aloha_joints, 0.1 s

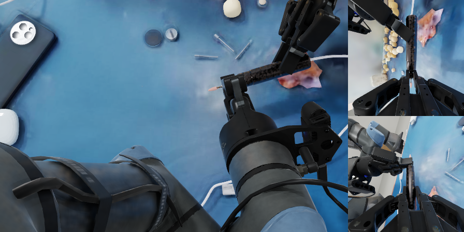R joints -69 -126 -90 -106 130 -92, 421 -79 75, -80 38 -47, 57 23 -78, 24. L joints -132 -116 -141 23 132 42, 381 -1 72, 77 21 -60, -56 -22 -80, 11. Camera 148 16 723, 27 9 -96, 8 -99 -7
[-2.306, -2.017, -2.457, 0.395, 2.311, 0.740, 0.12, -1.202, -2.200, -1.577, -1.850, 2.265, -1.603, 0.27]

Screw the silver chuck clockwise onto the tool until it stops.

[-2.306, -2.017, -2.457, 0.396, 2.311, 0.740, 0.00, -1.202, -2.200, -1.577, -1.850, 2.265, -1.603, 0.00]
